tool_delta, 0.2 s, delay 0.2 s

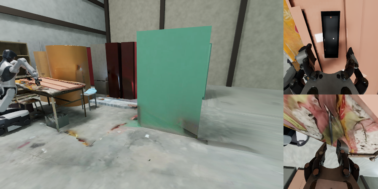R -2179 602 2779, 6 99 10, 100 -6 0, 32. L -2973 515 3532, -34 90 27, 62 0 78, 101. Camera 657, 0 28 96, 100 0 0

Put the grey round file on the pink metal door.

R500498537501500500499 L500500500500500500501
